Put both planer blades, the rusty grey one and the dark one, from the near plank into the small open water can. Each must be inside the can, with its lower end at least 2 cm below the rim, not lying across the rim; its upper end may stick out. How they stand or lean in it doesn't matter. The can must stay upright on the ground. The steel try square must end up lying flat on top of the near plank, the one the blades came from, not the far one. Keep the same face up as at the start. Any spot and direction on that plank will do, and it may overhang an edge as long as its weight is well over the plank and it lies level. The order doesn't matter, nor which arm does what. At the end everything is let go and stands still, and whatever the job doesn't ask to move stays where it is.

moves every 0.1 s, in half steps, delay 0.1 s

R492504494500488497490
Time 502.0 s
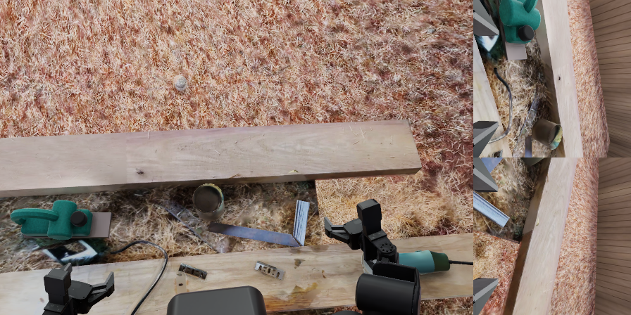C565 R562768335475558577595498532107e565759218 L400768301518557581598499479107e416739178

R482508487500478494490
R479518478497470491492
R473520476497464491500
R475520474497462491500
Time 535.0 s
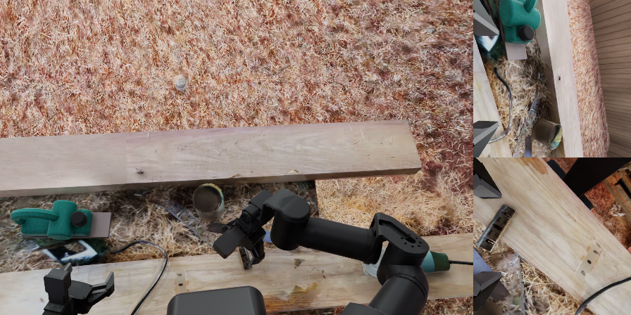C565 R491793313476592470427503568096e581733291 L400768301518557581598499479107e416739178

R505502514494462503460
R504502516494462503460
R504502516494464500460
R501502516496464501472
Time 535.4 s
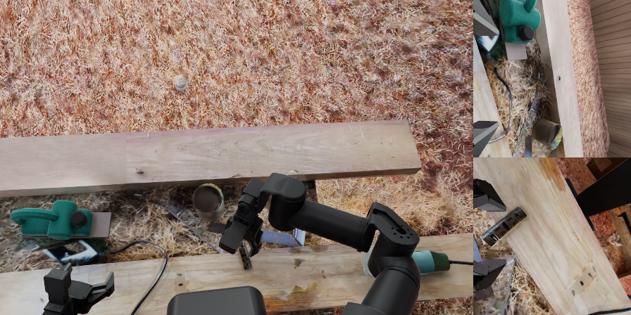C565 R492793315485591461410504544061e576731296 L400768301518557581598499479107e416739178

R503502514494462503484
R504502513494462503493
R503504514496464501500e454474536
R503504514496464501500e451468539
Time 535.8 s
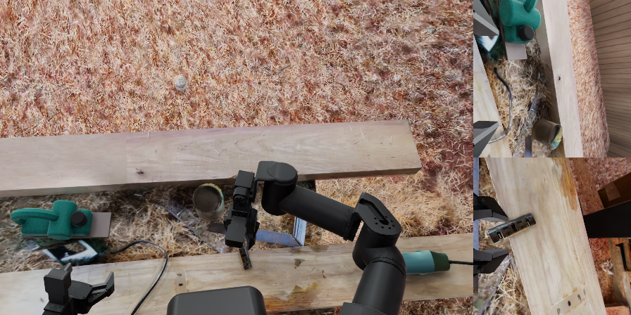C565 R492793317495589454401502516040e567730302 L400768301518557581598499479107e416739178

R507504516497462500500
R505508511496462501500
R501510507496466501500
R501512504496468501500e440480522
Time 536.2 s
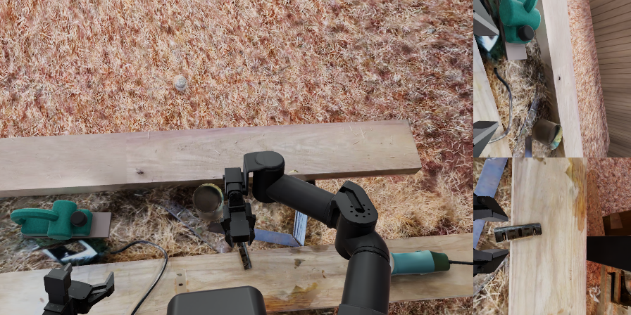C565 R493794319507588452401501488040e556726308 L400768301518557581598499479107e416739178

R501510501496478501500e456474521
R507504507500492497500
R504502504
hold
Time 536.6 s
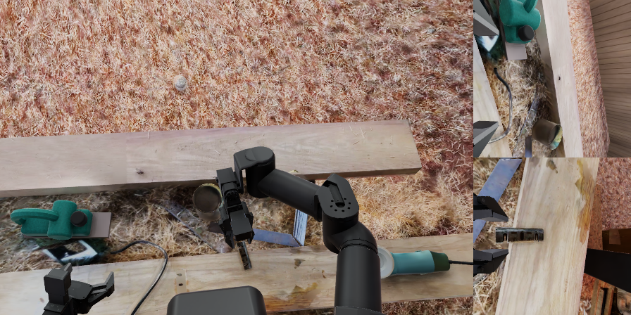C565 R493795319512587452403500475040e549723310 L400768301518557581598499479107e416739178

hold
hold
R500510500
R501520499
R503524497
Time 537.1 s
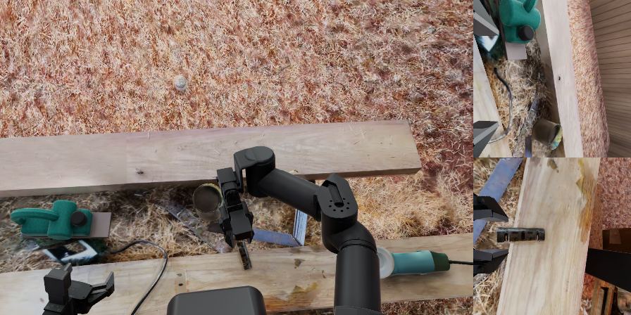C565 R493796320512587452403499475040e548723310 L400768301518557581598499479107e416739178

R501522499e484488507
R500516497e484482510
R507510504
R504506501500500497460
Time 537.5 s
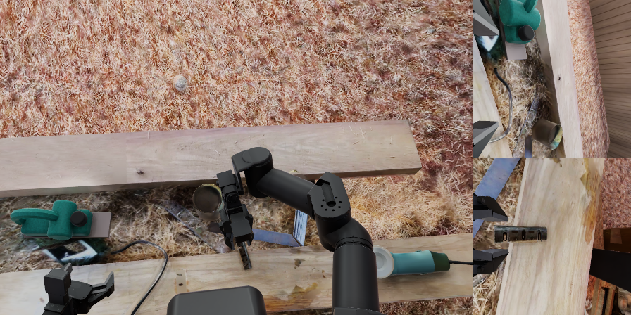C565 R493800319512587451403499475040e546722311 L400768301518557581598499479107e416739178

R500502500500500497460
R500500500500500500473
R500502500500500500474
R503502500500500500474
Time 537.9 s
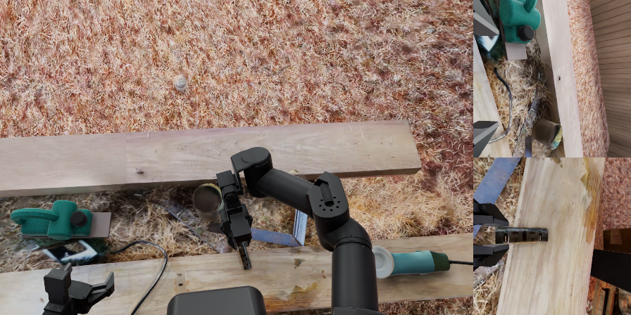C565 R493800319512586451403500475027e546722311 L400768301518557581598499479107e416739178

R501500499500500500474
R500468503510502502490
R499434504520504503490
R484418527530504505490
R474422542537506506490
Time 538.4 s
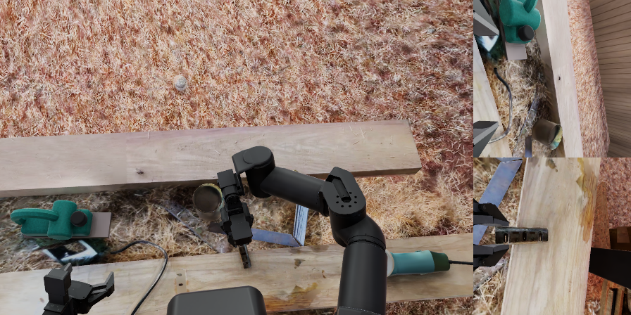C565 R493793320511591460402502478027e553716312 L400768301518557581598499479107e416739178

R465430553540508506490
R462438559540508506490e510448510
R460446559538506505490e501456510
R465450562538506505490
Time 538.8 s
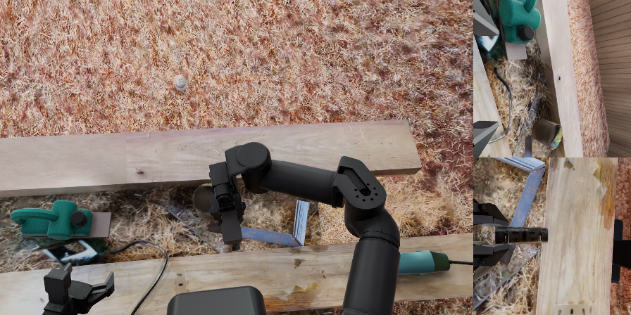C565 R486780332506599486401504485027e558706314 L400768301518557581598499479107e416739178

R462460556537506506490
R464466555538508505490
R464476549538508505490
R464482546537506506490
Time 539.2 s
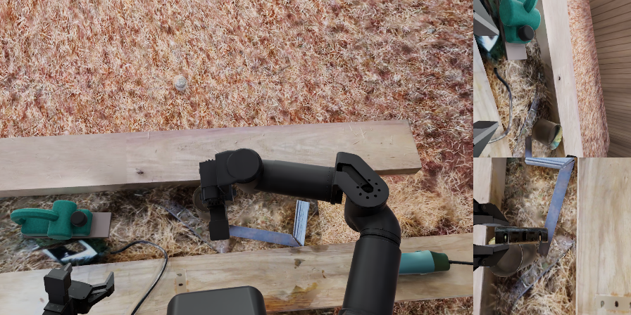C565 R479773345503599515400504493027e557702315 L400768301518557581598499479107e416739178

R478490524521502505490
R483496520518502502490
R481498532524506502490
R480500525523504503490
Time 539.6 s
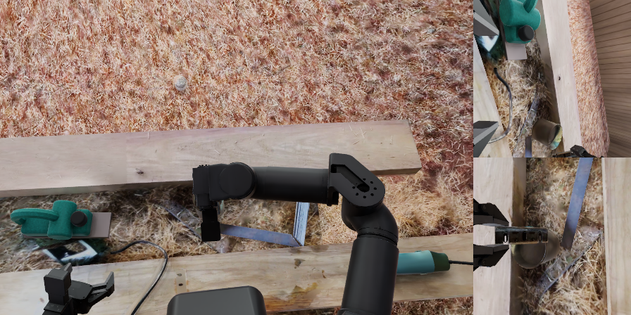C565 R474771352502594534400503497027e556702316 L400768301518557581598499479107e416739178

R489502511511502503490e496516499
R490504507507502502490
R490500513510502502490
R490500513511502500490
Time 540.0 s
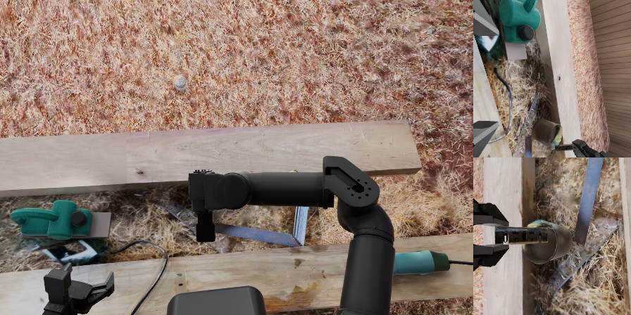C565 R472771356501590543400501499027e554704316 L400768301518557581598499479107e416739178

R493502510508502500490
R491502506507500502490
R494502508507502502490
R493502507507502502490
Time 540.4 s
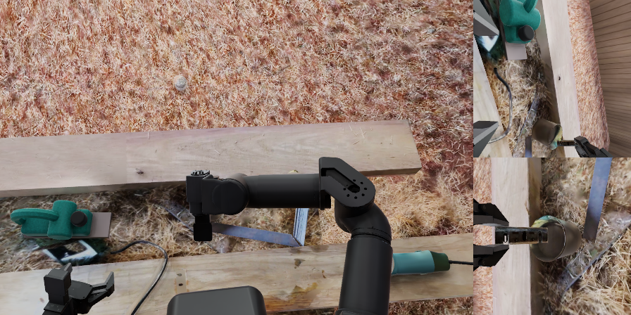C565 R470770359501587549400501501027e553705316 L400768301518557581598499479107e416739178

R493502507507500502490
R496502504
hold
hold
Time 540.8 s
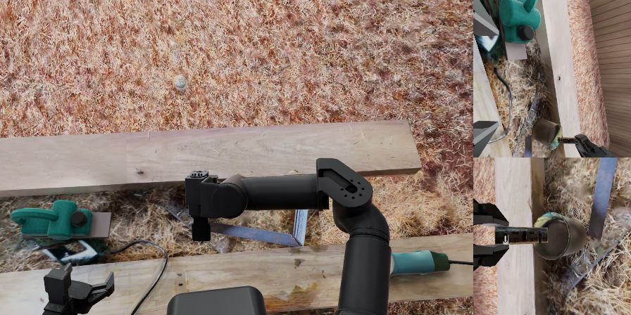C565 R469770360501585553400500501027e552706316 L400768301518557581598499479107e416739178

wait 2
R499530493
R499560487
R502548487
R503542489
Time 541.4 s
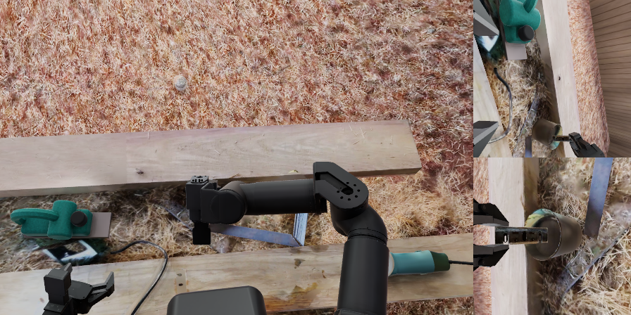C565 R469777359501585553400500501027e551709315 L400768301518557581598499479107e416739178

R500544492
R500552486
R499540490
R500530492
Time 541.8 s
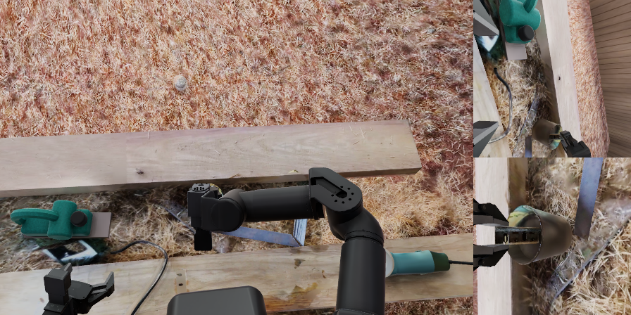C565 R469786357500585553400500501027e550713314 L400768301518557581598499479107e416739178

R501524496e497524491
R501520499e499524493
R501518499
R500514500
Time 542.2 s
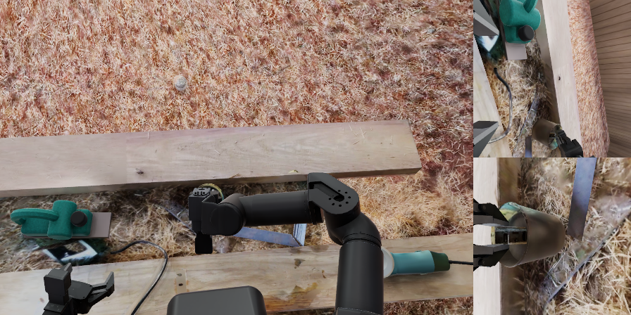C565 R469790356501585553400500501027e550717313 L400768301518557581598499479107e416739178

R500512500
R500512500
R500512500
R500510500
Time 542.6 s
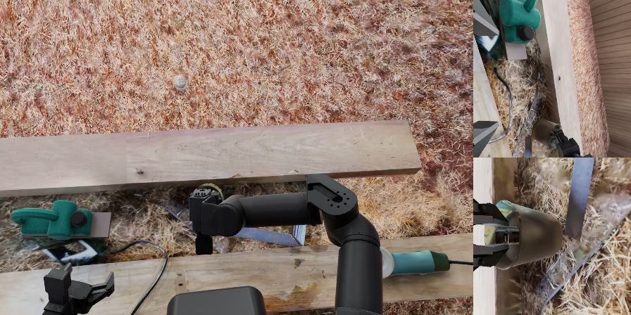C565 R469793356501585553400500501027e549718312 L400768301518557581598499479107e416739178

R500506500500502500514
R500502500500502500508
R500500500500500500506
hold
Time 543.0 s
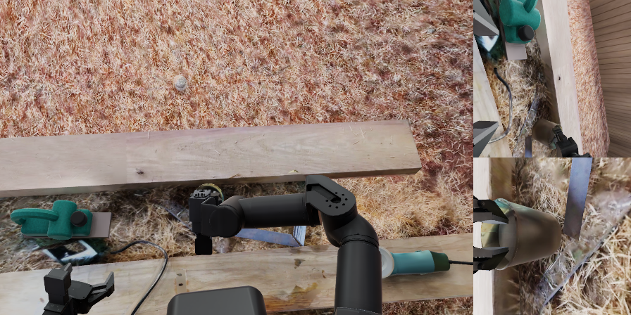C565 R469794356501585553400500502034e549719312 L400768301518557581598499479107e416739178

hold
hold
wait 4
R500464500492502500500
R500430497482506501500
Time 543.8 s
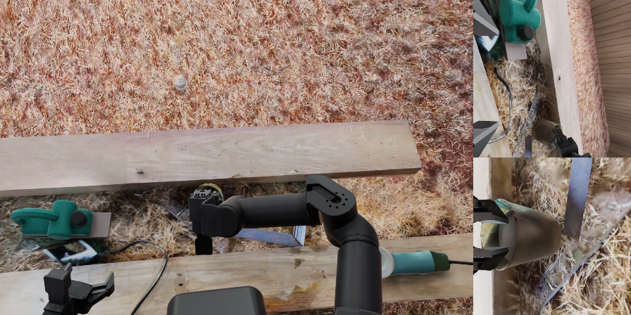C565 R469793356501586551400500502034e549718312 L400768301518557581598499479107e416739178

R516426502487506504520
R537450495491504503520
R558486485490504501513
R564504482489504503500
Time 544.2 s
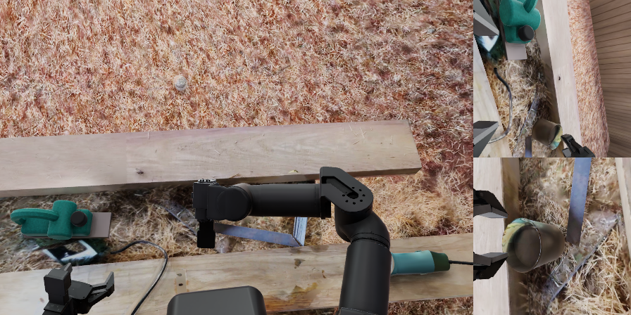C565 R475783354502591542400500506051e556713313 L400768301518557581598499479107e416739178

R568516478486504503500
R544512485490502501500
R544512485492502500500
R555514480487502501500
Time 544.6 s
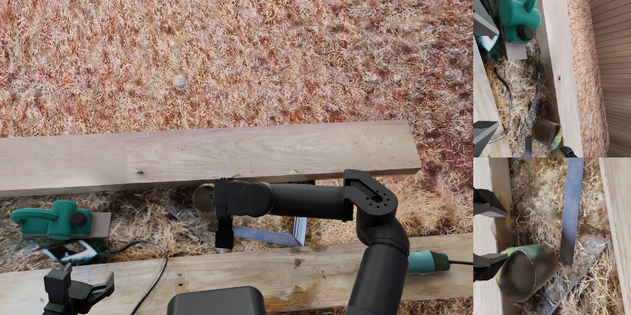C565 R487785351502594535400499508053e567712310 L400768301518557581598499479107e416739178

R568518478487504501500e557510470
R547512485493504501500e539512476
R545518484490504501500
R554520481487504501500
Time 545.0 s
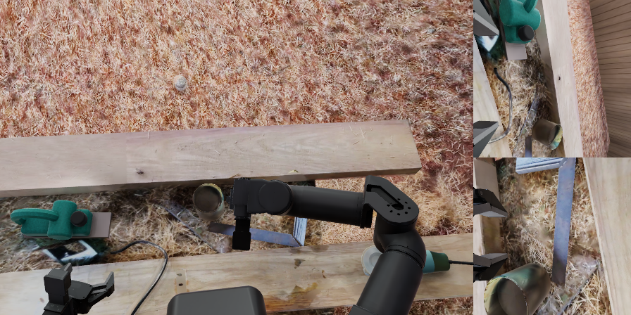C565 R498788348502596528401499510053e576713306 L400768301518557581598499479107e416739178

R567524480487504501500
R544516485490502501500
R545520484490504501500
R555526482490504501500
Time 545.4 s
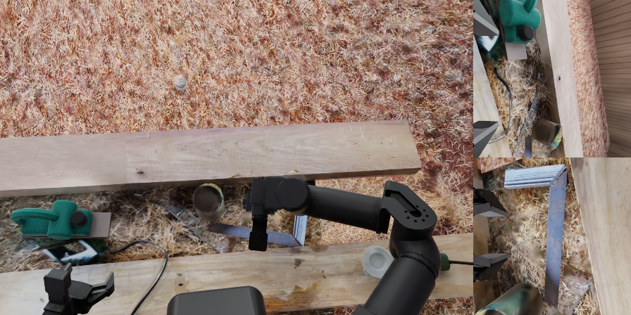C565 R509792345501598521401499512053e583712301 L400768301518557581598499479107e416739178

R568532478489504500500
R544522485490502501500
R545524486489504500500
R555528482489504500500
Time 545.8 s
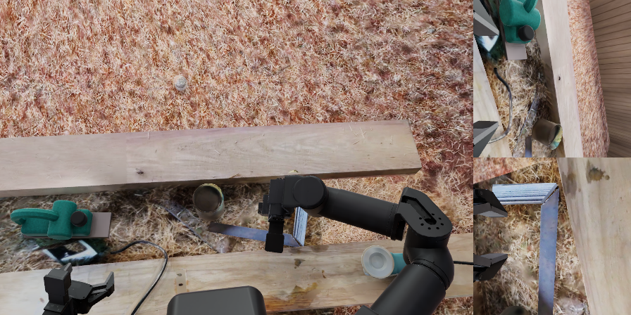C565 R519796342501599514401499514053e589712297 L400768301518557581598499479107e416739178

R565532481489506500500
R544524485492504500500
R536520488492502500500e512510483
R533520488493502501500e512510483
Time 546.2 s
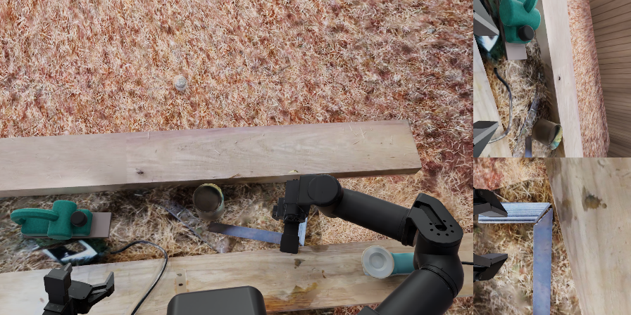C565 R530802338501600507401500516053e593711293 L400768301518557581598499479107e416739178

R534518492494504500500
R526514492494502500500
R521512493
R518510493496502501500
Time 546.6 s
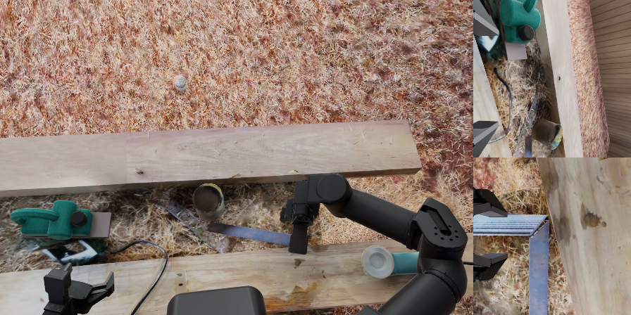C565 R535805337500600503402500518053e595712291 L400768301518557581598499479107e416739178

R514508495
R511508495
R510508493497502500500
R511506495
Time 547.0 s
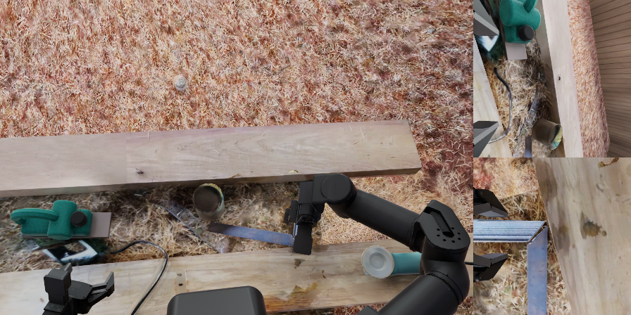C565 R538806336500600502402500518053e596712290 L400768301518557581598499479107e416739178

R510506496
R507506496497500500500
R506504497
hold
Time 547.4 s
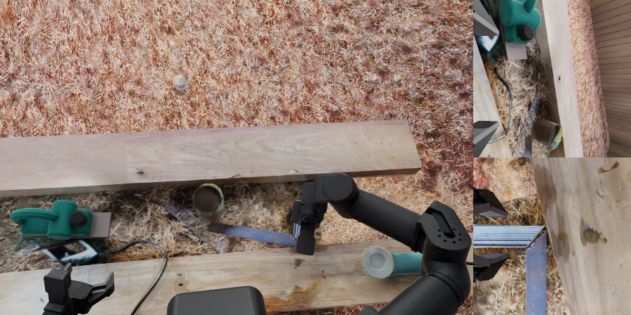C565 R540807336500600500402500519053e596712289 L400768301518557581598499479107e416739178

hold
hold
R496516499
R494532497
R497536494
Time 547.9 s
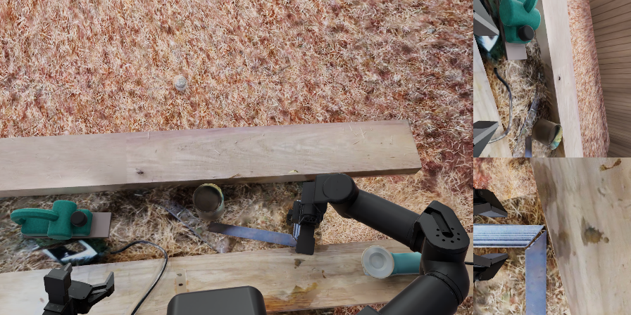C565 R540809336500600500402500519053e596713289 L400768301518557581598499479107e416739178

R500532494
R501524499
R501516499
R500508500500500500460
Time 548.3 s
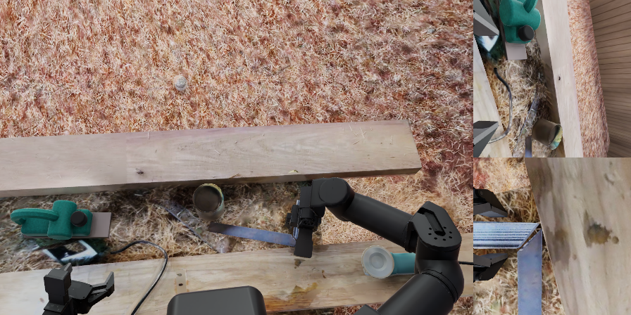C565 R539814335500600500402500519053e594715290 L400768301518557581598499479107e416739178

R500504500500500500460
R501502499499500499460
R501502499499500499463
R500502500500500500463
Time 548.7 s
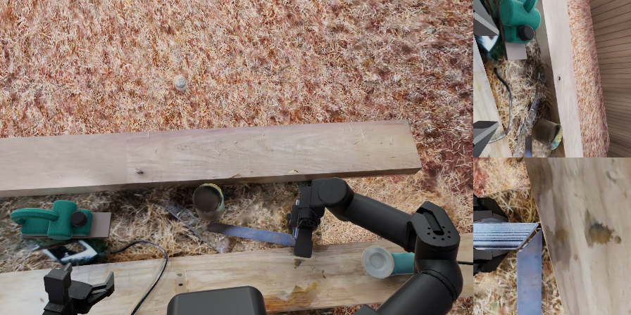C565 R539815335500600500402500519038e594715290 L400768301518557581598499479107e416739178

R501502499500500500463
R501476501
R501452501500496500490
R497420508503494500490
R496402510503494500490
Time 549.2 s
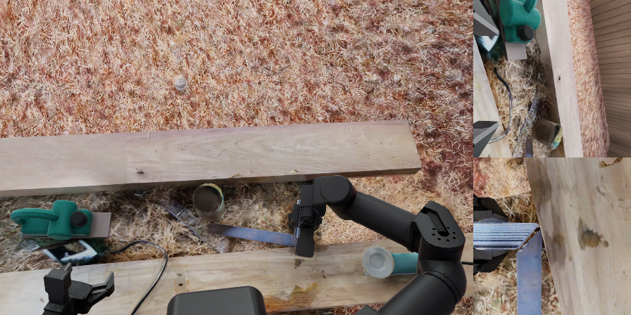C565 R540809334501600498401501517038e595713290 L400768301518557581598499479107e416739178

R494408511503494503490
R496422513503494503490
R497456508e507494493
R498482507e503504494
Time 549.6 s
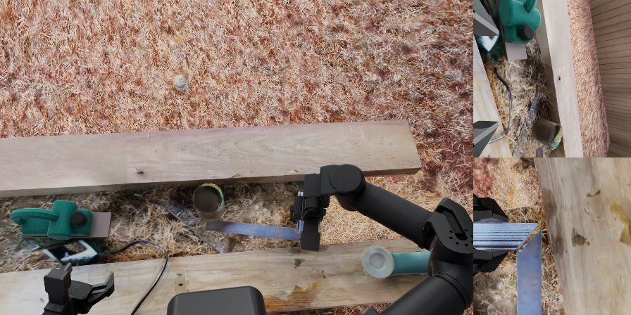C565 R540793335500600499401500513038e598708288 L400768301518557581598499479107e416739178

hold
hold
R500496503
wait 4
R493492473
R488484448
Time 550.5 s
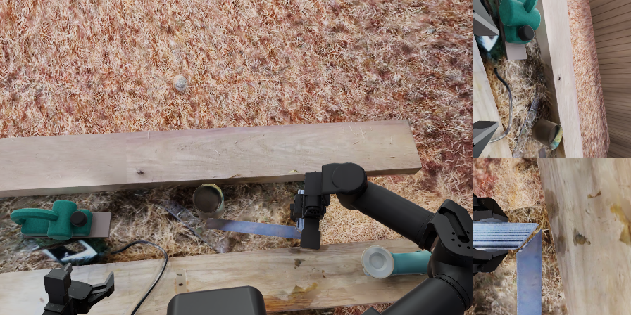C565 R539792335500600500401500513038e599708287 L400768301518557581598499479107e416739178

R484486432
R483490428
R484494435
R485500433
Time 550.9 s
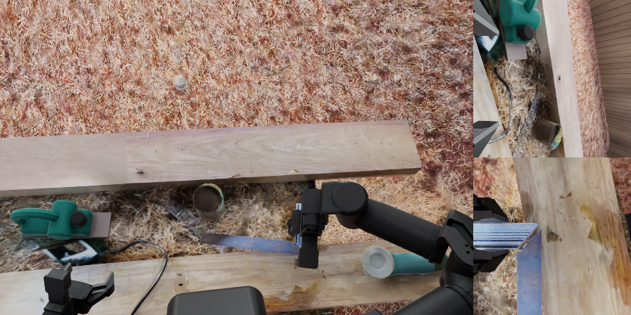C565 R537789322500600500401500513038e604707281 L400768301518557581598499479107e416739178

R487506429
R487506432
R487508432
R485510428
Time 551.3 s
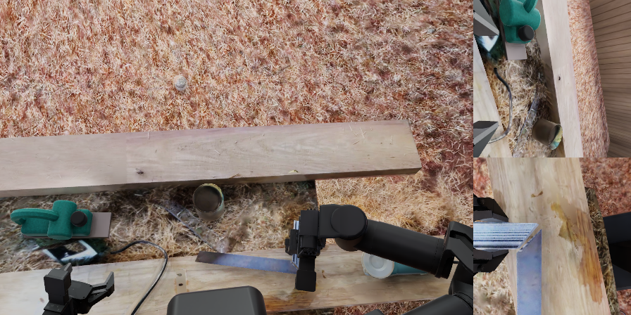C565 R534789310500600500401500513038e607707276 L400768301518557581598499479107e416739178

R487510429
R487512440
R489516452
R492516457e502518484
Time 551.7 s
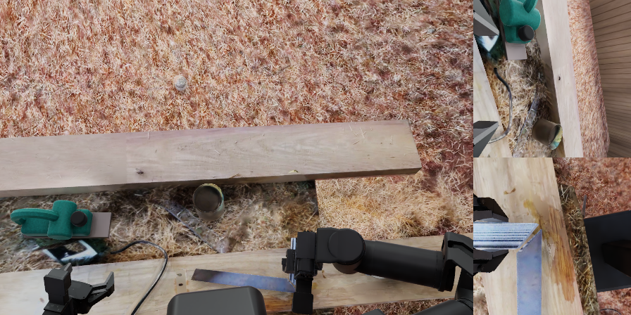C565 R531791298500600501401500513038e608708272 L400768301518557581598499479107e416739178

R495512466e502516484
R496508479
R499512490
R500516497
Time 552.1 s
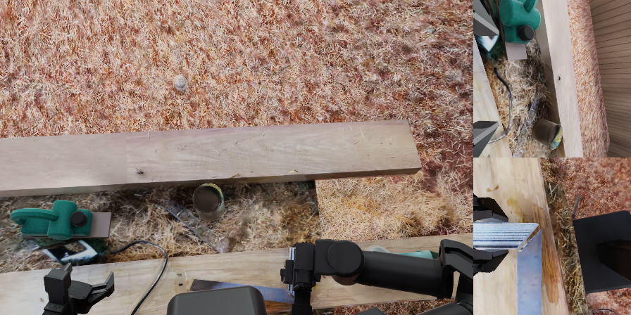C565 R530793292500600500401500513038e608710270 L400768301518557581598499479107e416739178

R499518496
R499514496
R499514496
R500514497
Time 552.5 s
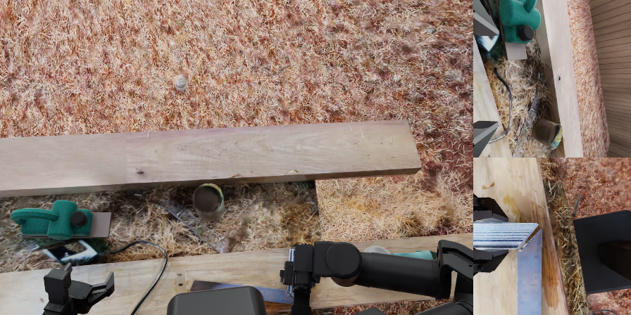C565 R530796292500600500401500513038e608711271 L400768301518557581598499479107e416739178

R500514497
R500510497
R500506497
R499504499
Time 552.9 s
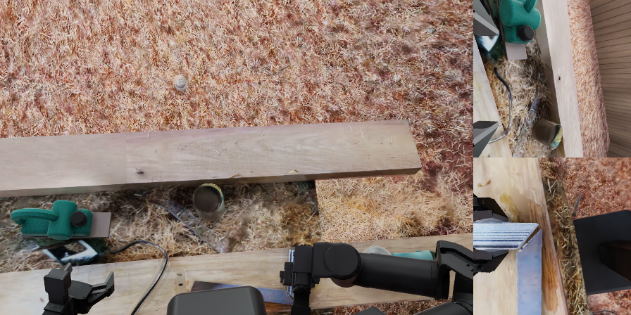C565 R530798292500600500401500513038e608712271 L400768301518557581598499479107e416739178

hold
hold
hold
R500502500500502500523
R500500500500502500523
